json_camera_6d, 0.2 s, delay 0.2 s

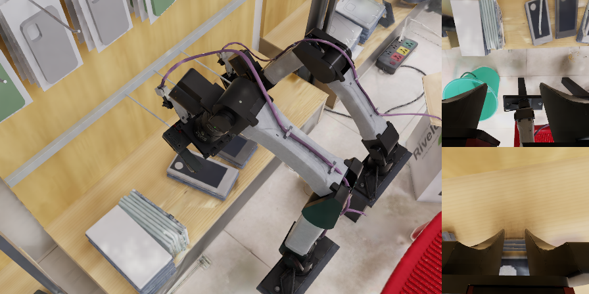R 40 -186 1576, -45 -6 89, 76 -55 35, 33. L -37 13 984, -35 23 91, 67 -62 41, 87. Camera 1274, 0 -54 -84
{"right": {"position": [0.040, -0.186, 1.576], "rotation": [-0.469, -0.835, -0.287, 0.763, -0.547, 0.345], "gripper": 0.033}, "left": {"position": [-0.037, 0.013, 0.984], "rotation": [-0.658, -0.750, -0.062, 0.669, -0.621, 0.408], "gripper": 0.087}}

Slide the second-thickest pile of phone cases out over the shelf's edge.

{"right": {"position": [0.070, -0.140, 1.546], "rotation": [-0.566, -0.797, -0.210, 0.704, -0.600, 0.380], "gripper": 0.032}, "left": {"position": [-0.037, 0.013, 0.983], "rotation": [-0.658, -0.750, -0.063, 0.669, -0.621, 0.408], "gripper": 0.087}}
